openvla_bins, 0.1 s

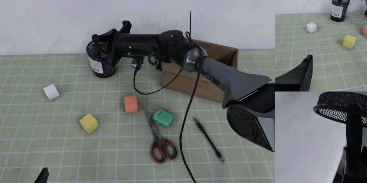R -111 -137 655, -87 -15 47, -32 89 -31, 17. L -230 153 440, 14 -51 85, 99 10 -10, 100. Camera 573, -2 -61 -79

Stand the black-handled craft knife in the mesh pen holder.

128 128 129 128 128 128 96 128 128 128 128 128 128 255
